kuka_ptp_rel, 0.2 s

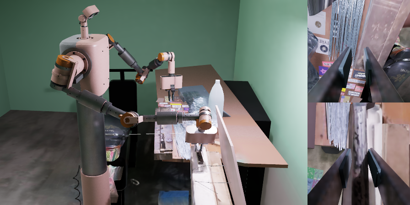R joints 159 -80 -107 -26 47 98 -94, 631 -250 81, -5 46 -89, 100 9 -1, 24. L joints -126 -67 133 -111 -47 115 16, 463 324 143, 2 -6 -100, -95 -32 0, 17. Camera 556 -1779 884, -9 93 -34, 99 10 0

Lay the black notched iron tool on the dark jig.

R: PTP_REL {A1 -2.33, A2 0.41, A3 0.64, A4 -7.89, A5 0.36, A6 3.64, A7 4.36}
R: GRIP(0.0)
L: PTP_REL {A1 1.09, A2 2.66, A3 -2.60, A4 -0.60, A5 -0.29, A6 1.42, A7 -0.23}
L: GRIP(16.2)
